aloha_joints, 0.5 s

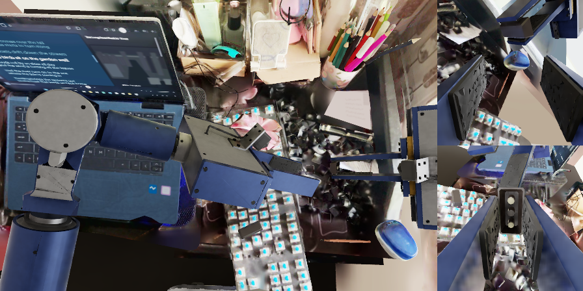R joints -70 76 90 -84 77 94 -98, 458 -117 147, 7 89 -45, 94 8 33, 16. L joints -116 -118 96 -78 -41 93 19, 442 -54 149, -10 -90 -43, -64 -27 71, 43. Camera 347 45 592, 30 4 -95, 3 -100 -3
[-2.027, -2.066, 1.681, -1.354, -0.709, 1.620, 0.334, 0.50, -1.227, 1.332, 1.570, -1.465, 1.337, 1.633, -1.703, 0.19]

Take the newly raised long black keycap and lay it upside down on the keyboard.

[-2.009, -2.079, 1.491, -1.204, -0.966, 1.503, 0.483, 0.58, -1.195, 1.375, 1.644, -1.142, 1.584, 1.730, -2.125, 0.01]
